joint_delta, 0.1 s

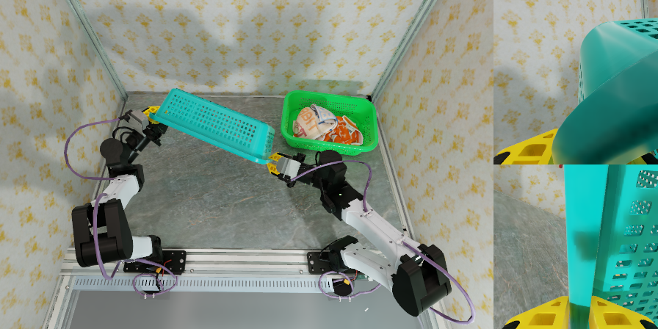R joints 26 56 31 14 -35 -42, 248 -73 249, 46 88 -14, 75 -30 58, 13. L joints 15 77 35 65 48 -10, 372 256 326, 76 -60 26, -59 -80 -13, 16. Camera -168 2 956, 50 0 -87, 0 -100 0

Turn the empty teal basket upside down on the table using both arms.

R483486510548476429487 L488527479621444434495
